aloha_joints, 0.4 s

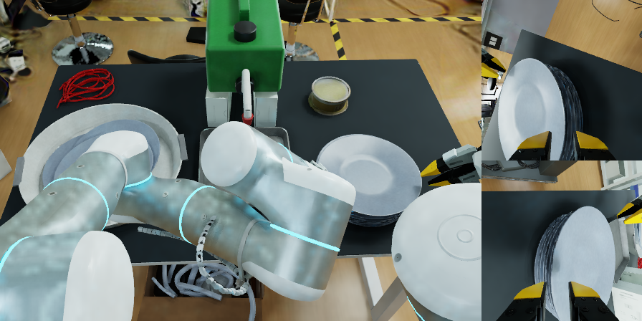R joints -118 91 -55 111 -11 41 -123, 606 -419 98, 11 65 -75, 25 72 65, 24. L joints -8 30 96 131 -32 179 117, 568 -167 104, 27 -59 -76, -44 63 -64, 23. Camera 57 38 845, 63 -2 -78, -2 -100 1
[-0.141, 0.531, 1.673, 2.279, -0.564, 3.127, 2.044, 0.17, -2.059, 1.582, -0.960, 1.938, -0.189, 0.719, -2.145, 0.17]

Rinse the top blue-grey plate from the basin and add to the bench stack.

[0.033, 0.576, 1.607, 2.357, -0.399, 3.065, 2.026, 0.18, -2.028, 1.621, -0.956, 1.917, -0.153, 0.650, -2.186, 0.17]
